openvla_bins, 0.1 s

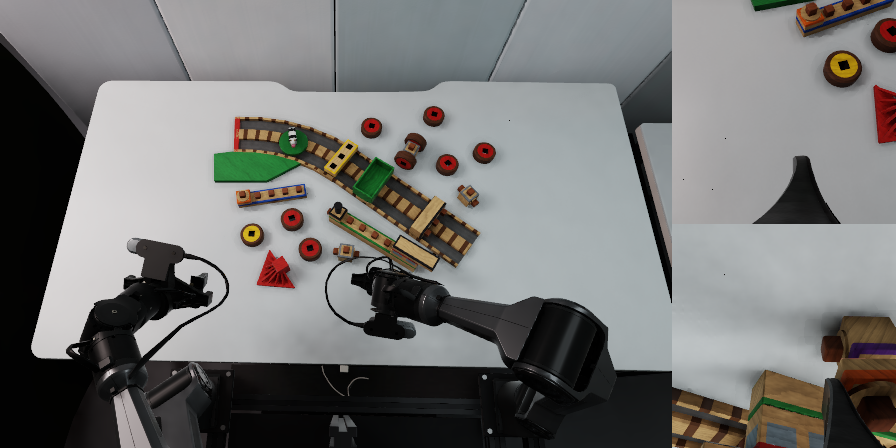R 107 119 912, 8 6 99, -99 -14 9, 30. L -268 93 803, 12 -22 97, 98 19 -8, 56. Camera 954, 0 -37 -93

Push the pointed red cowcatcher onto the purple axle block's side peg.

127 128 128 127 128 128 40 128 128 128 128 128 128 143
